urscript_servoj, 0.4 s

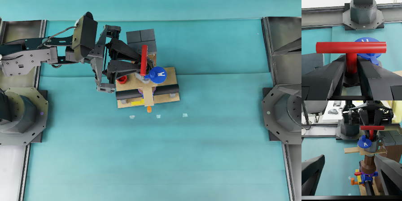R joints -10 -65 44 18 31 -16, 1 -230 403, 0 99 -14, 100 0 -1, 60. L joints 19 -16 38 -108 21 116, 70 26 284, -6 -97 -25, -100 6 -3, 10. Camera -158 -3 784, 26 2 -96, 0 -100 -2
servoj([-0.1664, -1.1337, 0.7627, 0.3167, 0.5345, -0.2854]) # right
rq_move(28) # right
servoj([0.3233, -0.2839, 0.6555, -1.8921, 0.3666, 2.0276]) # left
rq_move(216) # left

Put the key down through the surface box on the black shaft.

rq_move(29) # right
servoj([0.3279, -0.2803, 0.6568, -1.8851, 0.3791, 2.0226]) # left
rq_move(150) # left
